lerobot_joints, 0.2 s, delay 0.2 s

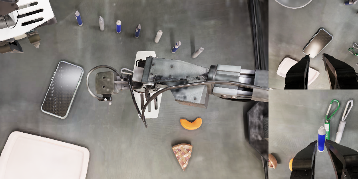R joints -13 18 10 -2 66 -13, 99 -80 61, 1 -7 -100, 100 1 0, 12. L joints 31 -3 10 1 83 -83, 167 183 198, 0 2 -100, 37 -93 -1, 25. Camera -3 1 701, 16 -7 -98, 0 -100 7
{"right_j1.pos": -12.9, "right_j2.pos": 17.6, "right_j3.pos": 9.7, "right_j4.pos": -1.5, "right_j5.pos": 65.7, "right_j6.pos": -12.8, "right_grip.pos": 19, "left_j1.pos": 30.9, "left_j2.pos": -3.0, "left_j3.pos": 9.8, "left_j4.pos": 1.2, "left_j5.pos": 83.4, "left_j6.pos": -82.7, "left_grip.pos": 38}

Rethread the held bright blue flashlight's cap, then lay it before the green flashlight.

{"right_j1.pos": -11.2, "right_j2.pos": 25.2, "right_j3.pos": 2.5, "right_j4.pos": -4.0, "right_j5.pos": 76.0, "right_j6.pos": -12.6, "right_grip.pos": 0, "left_j1.pos": 30.9, "left_j2.pos": -3.0, "left_j3.pos": 9.8, "left_j4.pos": 1.2, "left_j5.pos": 83.4, "left_j6.pos": -82.7, "left_grip.pos": 40}
